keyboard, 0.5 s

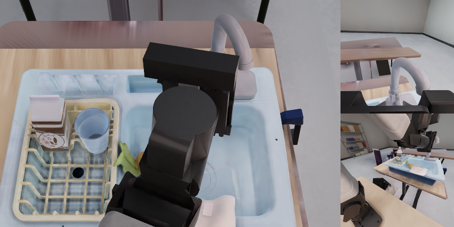R 52 522 357, 25 16 95, 97 -7 -25, 32. Camera 686, 0 86 51, 100 0 0

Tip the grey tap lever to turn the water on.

> d6 f10 w18 x2
